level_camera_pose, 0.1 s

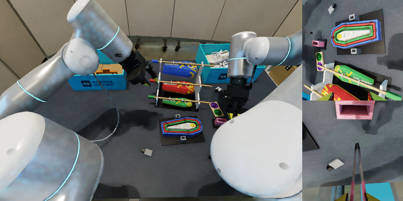R 396 577 340, -7 72 -69, 99 0 -10, 20. L 9 458 467, 57 82 1, -82 57 -2, 40. Camera 736, 0 79 61, 100 0 0
R599644335493572431599500490020 L502615367557582501418557498040

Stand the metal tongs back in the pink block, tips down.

R600646343494566425600501493008
